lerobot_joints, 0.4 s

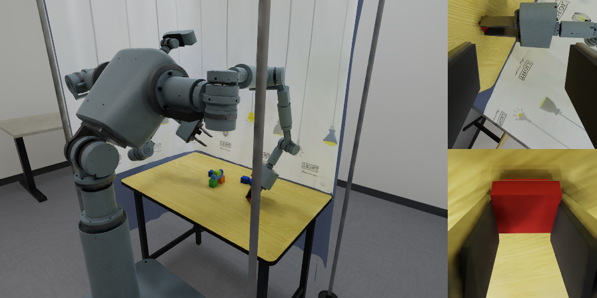R joints 41 104 -96 -63 -146 50 17, 406 -217 19, -42 26 -87, -52 -85 0, 31. L joints -146 -113 87 -117 -46 111 -52, 439 97 239, 8 -91 -41, 45 -33 83, 51. Camera -547 -847 686, 72 60 -34, 64 -77 0
{"right_j1.pos": 41.1, "right_j2.pos": 104.4, "right_j3.pos": -96.0, "right_j4.pos": -62.7, "right_j5.pos": -145.6, "right_j6.pos": 50.3, "right_j7.pos": 16.7, "right_grip.pos": 35, "left_j1.pos": -145.9, "left_j2.pos": -113.1, "left_j3.pos": 87.1, "left_j4.pos": -116.7, "left_j5.pos": -45.9, "left_j6.pos": 111.0, "left_j7.pos": -52.3, "left_grip.pos": 59}

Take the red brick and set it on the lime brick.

{"right_j1.pos": 41.1, "right_j2.pos": 104.0, "right_j3.pos": -95.6, "right_j4.pos": -62.3, "right_j5.pos": -146.3, "right_j6.pos": 50.4, "right_j7.pos": 17.1, "right_grip.pos": 28, "left_j1.pos": -145.9, "left_j2.pos": -113.1, "left_j3.pos": 87.1, "left_j4.pos": -116.7, "left_j5.pos": -45.9, "left_j6.pos": 111.0, "left_j7.pos": -52.3, "left_grip.pos": 57}
